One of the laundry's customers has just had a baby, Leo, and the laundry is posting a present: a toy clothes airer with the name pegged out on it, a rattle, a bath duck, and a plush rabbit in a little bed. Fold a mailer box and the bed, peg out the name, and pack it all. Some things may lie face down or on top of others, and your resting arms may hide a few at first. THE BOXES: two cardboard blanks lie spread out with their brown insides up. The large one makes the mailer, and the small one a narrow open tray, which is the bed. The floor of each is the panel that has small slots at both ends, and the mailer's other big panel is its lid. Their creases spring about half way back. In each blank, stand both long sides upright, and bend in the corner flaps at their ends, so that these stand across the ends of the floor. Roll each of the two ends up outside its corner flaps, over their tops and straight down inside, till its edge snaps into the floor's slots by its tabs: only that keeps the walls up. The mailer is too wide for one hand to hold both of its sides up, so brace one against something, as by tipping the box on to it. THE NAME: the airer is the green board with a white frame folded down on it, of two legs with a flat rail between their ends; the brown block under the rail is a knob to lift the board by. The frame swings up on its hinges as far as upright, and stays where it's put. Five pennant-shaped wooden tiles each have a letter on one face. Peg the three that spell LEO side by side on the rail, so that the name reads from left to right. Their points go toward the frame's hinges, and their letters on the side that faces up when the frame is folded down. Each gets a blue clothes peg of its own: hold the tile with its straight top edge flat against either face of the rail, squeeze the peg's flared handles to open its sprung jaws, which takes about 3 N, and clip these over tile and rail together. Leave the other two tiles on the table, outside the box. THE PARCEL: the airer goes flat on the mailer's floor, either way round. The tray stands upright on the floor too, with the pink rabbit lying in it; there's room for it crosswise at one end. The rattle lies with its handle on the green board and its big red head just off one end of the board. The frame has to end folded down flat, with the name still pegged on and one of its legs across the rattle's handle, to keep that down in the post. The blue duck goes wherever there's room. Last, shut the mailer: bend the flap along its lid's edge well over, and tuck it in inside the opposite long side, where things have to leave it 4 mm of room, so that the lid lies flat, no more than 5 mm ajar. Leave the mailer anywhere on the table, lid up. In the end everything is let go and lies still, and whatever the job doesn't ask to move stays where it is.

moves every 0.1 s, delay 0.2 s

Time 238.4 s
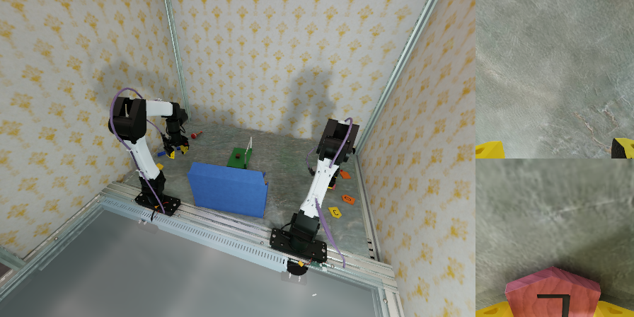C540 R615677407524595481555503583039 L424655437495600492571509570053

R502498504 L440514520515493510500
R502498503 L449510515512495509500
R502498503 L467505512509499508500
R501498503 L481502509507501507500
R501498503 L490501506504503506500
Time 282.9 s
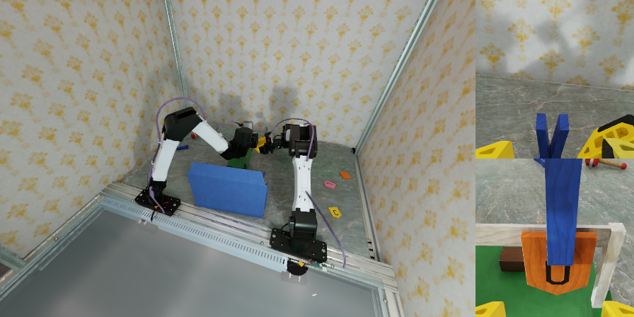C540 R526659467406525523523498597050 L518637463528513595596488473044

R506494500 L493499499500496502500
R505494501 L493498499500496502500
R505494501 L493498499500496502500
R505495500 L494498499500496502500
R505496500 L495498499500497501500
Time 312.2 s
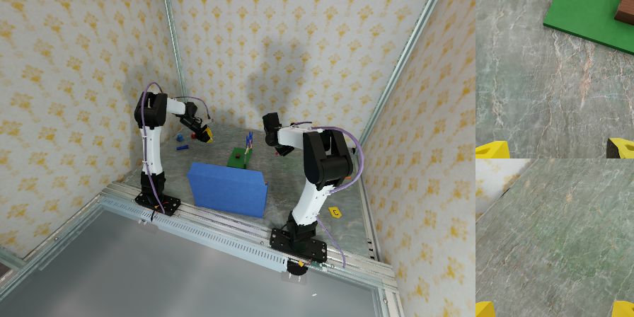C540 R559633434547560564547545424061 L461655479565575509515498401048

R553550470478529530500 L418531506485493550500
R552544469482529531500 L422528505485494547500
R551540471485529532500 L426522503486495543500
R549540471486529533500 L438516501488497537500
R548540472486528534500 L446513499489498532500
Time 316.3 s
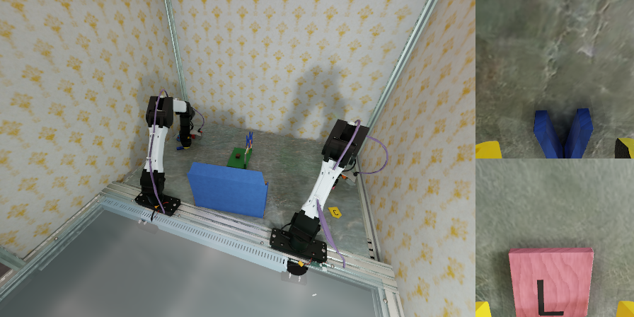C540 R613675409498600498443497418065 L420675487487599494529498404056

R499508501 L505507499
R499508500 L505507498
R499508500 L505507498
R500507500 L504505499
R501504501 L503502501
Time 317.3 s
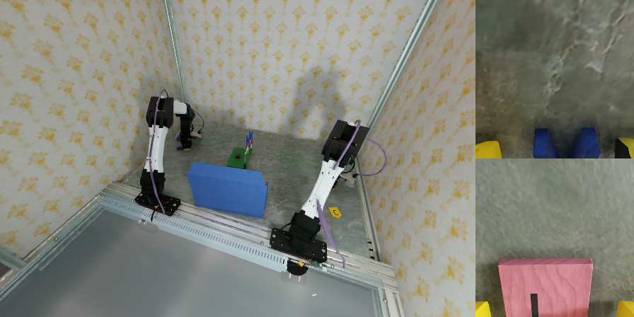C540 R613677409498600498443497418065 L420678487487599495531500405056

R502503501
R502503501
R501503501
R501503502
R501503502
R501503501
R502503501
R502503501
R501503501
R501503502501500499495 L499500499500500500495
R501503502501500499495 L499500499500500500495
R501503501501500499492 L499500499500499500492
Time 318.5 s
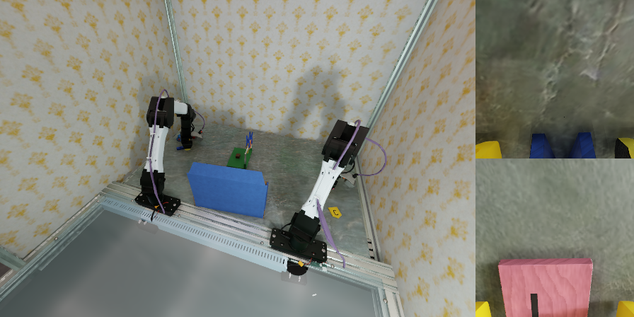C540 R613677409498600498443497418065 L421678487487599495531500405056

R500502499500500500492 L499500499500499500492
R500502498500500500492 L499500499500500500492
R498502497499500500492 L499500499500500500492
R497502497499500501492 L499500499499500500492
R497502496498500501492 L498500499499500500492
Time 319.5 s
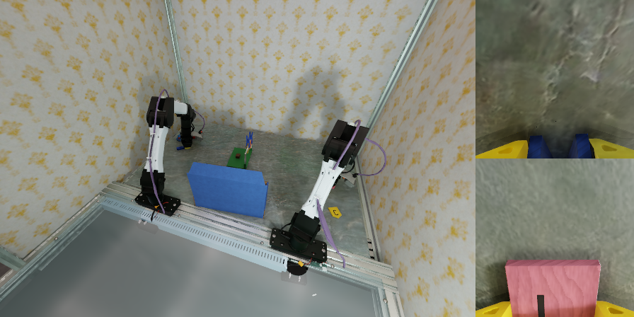C540 R614677410499600501443500418040 L421678487487599496531500405027

R498502496498500501506 L499500499499500501492
R498502496 L499500499499500500492
R498502496 L499500499500500500492
R498502497 L499500499500500500494
R498501497 L500500499500500500495
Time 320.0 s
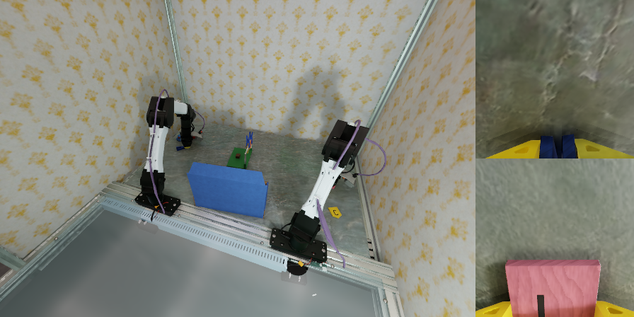C540 R614677410499600501443500418039 L421678487487599495531500405014

R498501497 L500500499500500500495
R498502496 L500500499500500500495
R498502496 L500500499500500500495
R498501497 L500500499500500500506
R498502497
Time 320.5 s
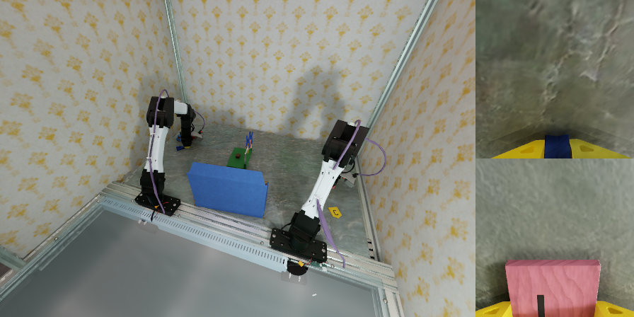C540 R614677410499600501443500418039 L421678487487599496531500405010

R498502496
R498502496
R498502496
R498501496
R498502496
R498502497
R498502497
R498502496
R498502496
R498502496
R498502496
R495488498500497501500 L504484499501499500500
R492474500502494501500 L509469497503498500500
R482467506507482500500 L529454489511492497500
R472460511513471499500 L549440486520487494500
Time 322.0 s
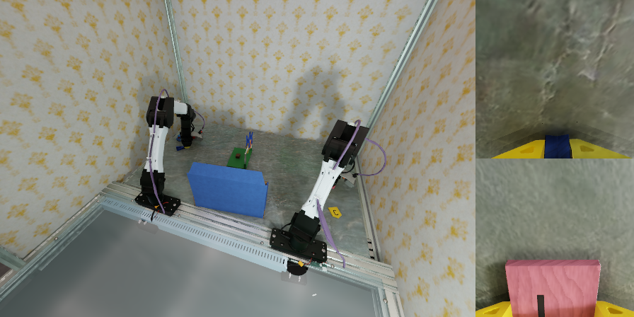C540 R614677410499600501443500418039 L421678486487599495531499405010

R465455519519462498500 L564432485528482489500
R466451528525458496500 L570431494534478484500
R471454534529457495500 L566439497535476479500
R471458536531456494500 L562444499535474476500
R470461537532455494500 L561447501536476475500
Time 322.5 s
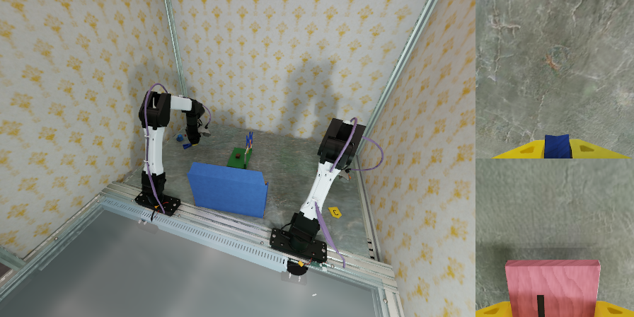C540 R603672409495600506467504406039 L437663474490599506540510409011

R469462538534455494500 L562444504538478474500
R469462539535455494500 L560442507541480473500
R469462540537455494500 L556439510543481474500
R468462541538455494500 L551437511544481473500
R467462541540456494500 L550434513545482472500
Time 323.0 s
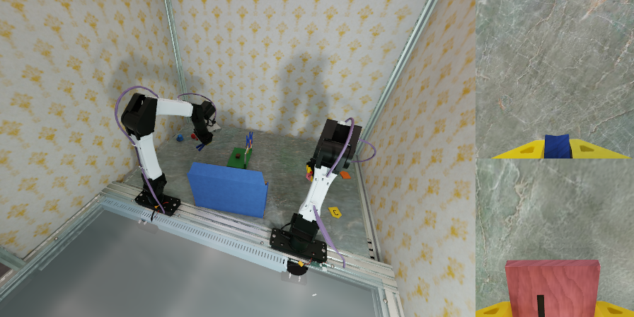C540 R588668415484595527518530406039 L460650460508592539562526426011

R465462540541456494500 L548431511545482469500
R464461540543456494500 L547428509544481467500
R464459540544457493500 L549425506542480462500
R463459539545457494500 L550423504540480458500
R462461537546458494500 L554426503535480454500
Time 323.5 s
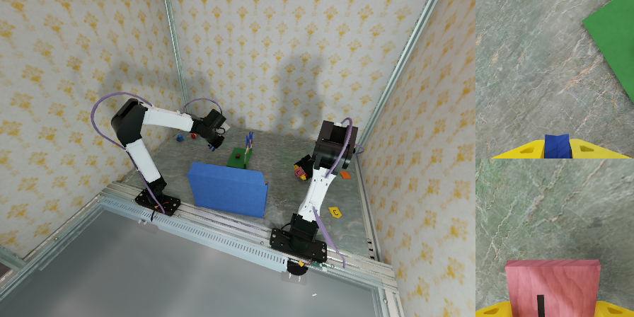C540 R576668420467585541552553433039 L475643454518571568573537443011

R461463535546458494500 L557432501530480451500
R460468532546459495500 L561446502523481451500
R459472531545459495500 L563453502518483451500
R459473528546460495500 L554455506514486454500
R459472527547460496500 L543457507512488457500
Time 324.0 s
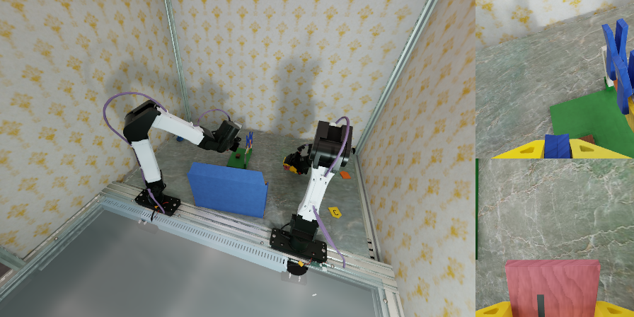C540 R561663429444566551573568492039 L498635448527537589590523463011

R459470528549461496500 L525457508510490465500
R459468529550462496500 L516458508508491472500
R460465532552464497500 L512457507507493477500
R461463533554465498500 L511458506507494480500
R463466531553467499500 L511461505507495482500
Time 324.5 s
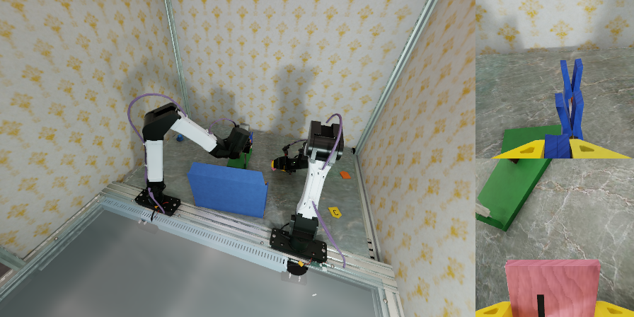C540 R545666432425550542566559546039 L509635449527525593596504471011

R465468528550469500500 L510463505506495483500
R468469524547473501500 L509468504505496484500
R471469522544476502500 L506478502504498488500
R475470518539480503500 L503489501502499493500
R478471518535482503500 L502495500501500497500
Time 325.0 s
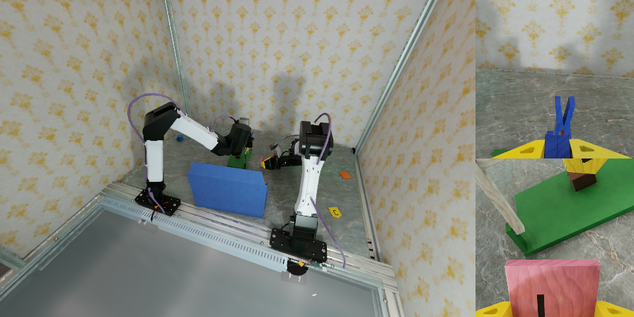C540 R533666438413537532545534583039 L511627450526519595597494475011

R485470515528487504500 L502499500
R491470514523490504500
R495470511518493504500
R496472512516494504500
R496473511514495504500
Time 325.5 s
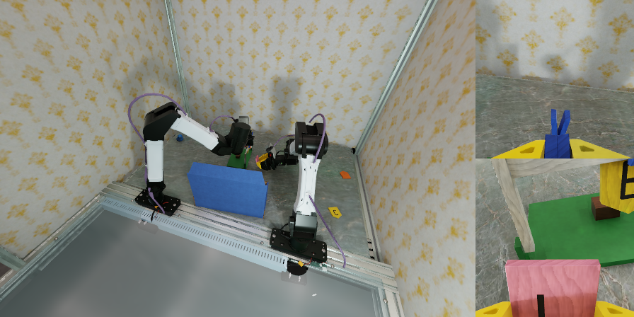C540 R526666440408530526531512594039 L511625450526515596596488476011

R496473511513495504500
R496477509511496504500
R497483505508497503500
R497489501505498502500
R499493501503499500500
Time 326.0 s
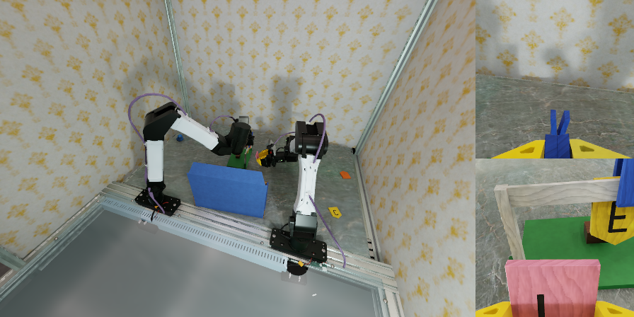C540 R526661443407525525527504596039 L511624450526515596596488476011

R500495502
R501496502
R500497501
R500498500
R500498500
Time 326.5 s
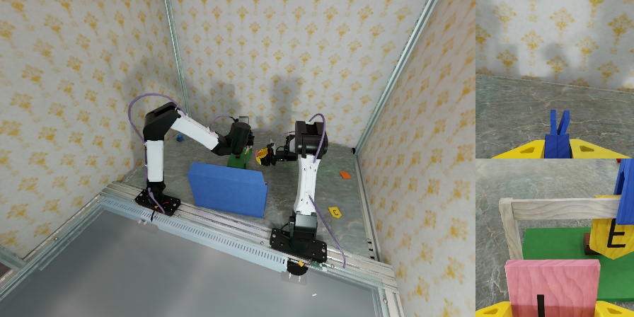C540 R525660444406523525526501597039 L511624450526515596596488476011

R500498500
R500498500
R501498500
R501498500
R501498500
R501498500
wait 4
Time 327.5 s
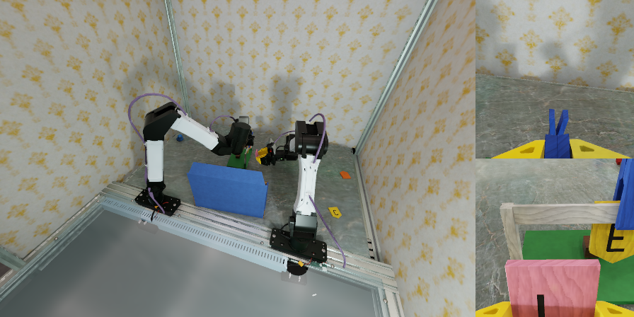C540 R525659444406523525526500597039 L512624450526515595596488475011

hold
R492500503 L499504499
R483500505502500500500 L499509499501500500500
R484500504 L499509499
R482500504 L499512499
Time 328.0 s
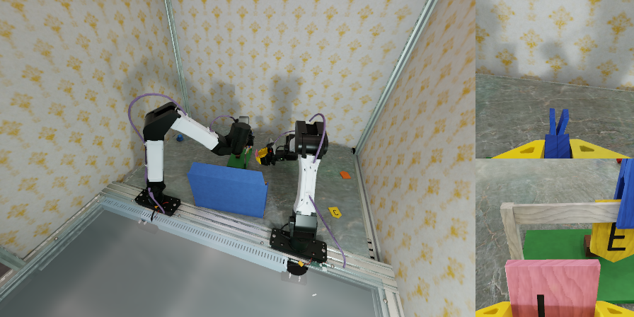C540 R525659444406523525526501597039 L512625450526515595596489475011

R485502503 L498513499
R486503503 L497513498
R489503501 L496512498502499500500
R493504501 L495514498
R496505500 L494516498
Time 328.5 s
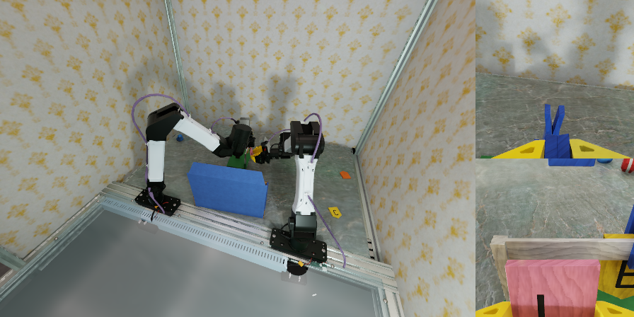C540 R518658445406523524524499597039 L513626450527515595596488475011

R497506500 L492517498
R497506499 L492513499
R496507498 L492511499
R494508498 L492511500
R493509498 L492513500
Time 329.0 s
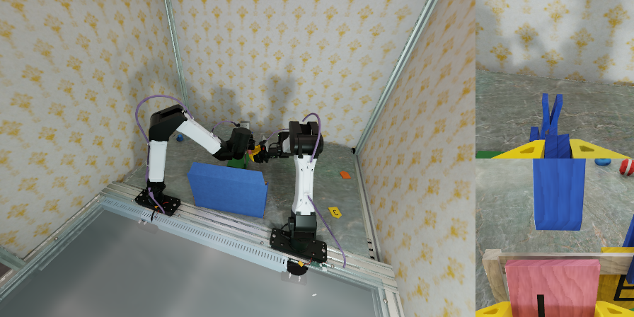C540 R516657446406523524525499597039 L513630449527514595596488474011

R492510499 L492515500
R495510498 L492513500
R498510498 L492510500
R499511498 L491509499
R500511498 L491508499
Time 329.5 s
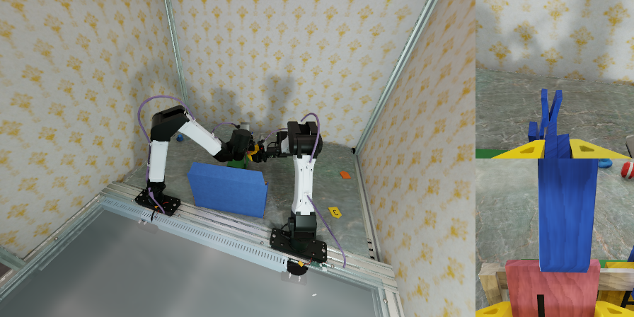C540 R514657447406522524524498597039 L514631449528514595596488474011

R500511497 L491509499
R499510498 L492508499
R499508499 L493506500
R499506500 L495503501
R500506499 L496501501
